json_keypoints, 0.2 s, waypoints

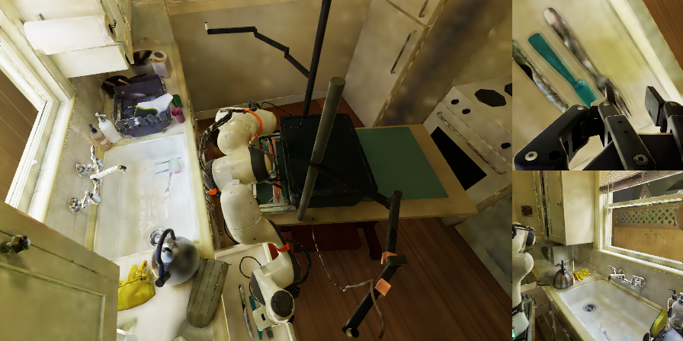R -92 670 120, -1 1 -100, -92 40 1, 35. Camera -10 757 1273, -3 -58 -81, -100 4 0
{"arm": {"points": [-91.6, 668.8, 239.6, -66.9, 658.7, 119.3, -117.6, 681.0, 119.8]}}

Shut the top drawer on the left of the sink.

{"arm": {"points": [-140.1, 648.3, 248.3, -120.1, 629.2, 128.3, -160.5, 666.6, 128.2]}}
